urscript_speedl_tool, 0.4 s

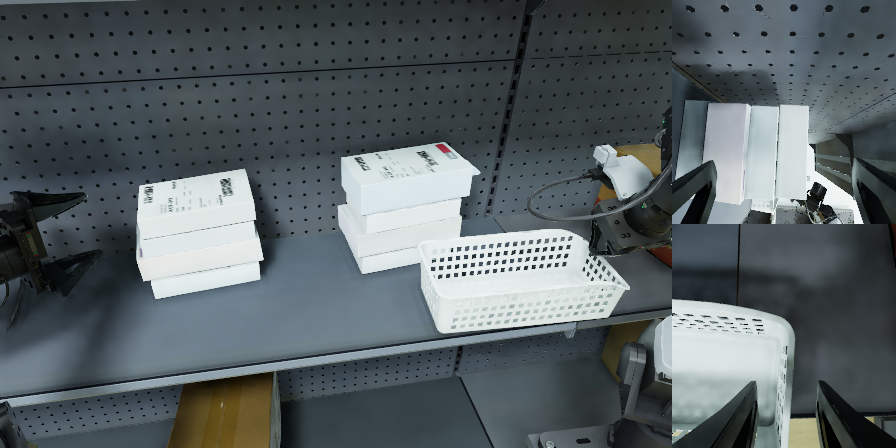R 385 409 560, -2 86 51, 98 -8 19, 40. L -351 386 567, 65 5 76, 0 -100 6, 90. Camera 503, 0 56 83, 100 0 0

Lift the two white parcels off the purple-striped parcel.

speedl(in_tool([0.050, -0.070, -0.073, -0.10, 0.34, -0.49]), a=5) # right
rq_move(123) # right
speedl(in_tool([0.000, 0.000, 0.000, 0.00, 0.00, 0.00]), a=5) # left
rq_move(24) # left
